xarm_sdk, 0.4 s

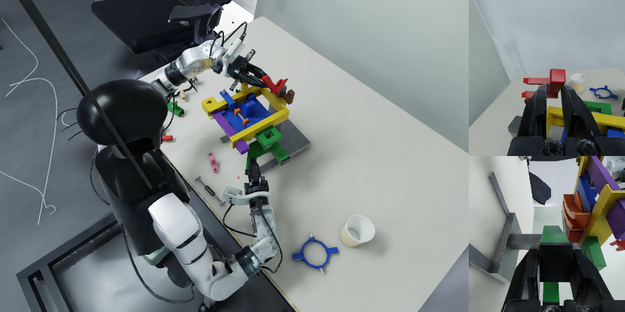R 261 -89 135, 54 84 0, 0 0 100, 22. L 367 -4 311, 26 -96 -3, -94 -25 -24, 13. Camera -35 -357 824, 34 40 -85, 76 -65 0
right.set_servo_cartesian([261.5, -89.3, 135.3, 90.1, -0.2, 147.2])
right.set_gripper_position(227)
left.set_servo_cartesian([367.0, -4.1, 311.3, -96.2, -75.9, -158.7])
left.set_gripper_position(136)

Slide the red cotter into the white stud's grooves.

right.set_servo_cartesian([261.3, -90.4, 139.0, 89.9, 0.0, 146.8])
right.set_gripper_position(0)
left.set_servo_cartesian([283.2, -58.1, 280.3, -169.9, -61.7, -104.5])
left.set_gripper_position(0)
